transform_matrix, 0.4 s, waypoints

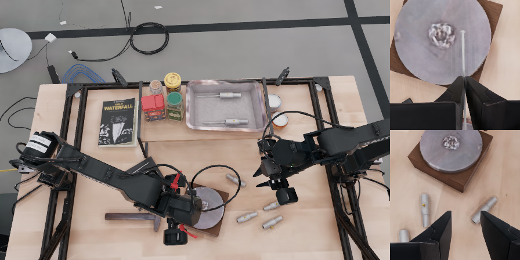R -51 -158 151, -13 59 -80, 98 22 0, 25. L -130 61 111, 1 -33 -94, -100 -1 -1, 2. Camera -296 31 1046, 42 -1 -91, -3 -100 0
right matrix: -0.175 0.976 -0.127 -0.051 0.776 0.217 0.592 -0.158 0.606 0.005 -0.796 0.151; gripper: 0.025
left matrix: 0.008 -1.000 0.009 -0.130 -0.945 -0.011 -0.327 0.061 0.327 -0.006 -0.945 0.111; gripper: 0.002

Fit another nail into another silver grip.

right matrix: -0.241 0.954 -0.176 -0.109 0.746 0.299 0.595 -0.173 0.620 0.012 -0.784 0.060; gripper: 0.026
left matrix: 0.008 -1.000 0.009 -0.131 -0.945 -0.010 -0.327 0.060 0.328 -0.006 -0.945 0.111; gripper: 0.000
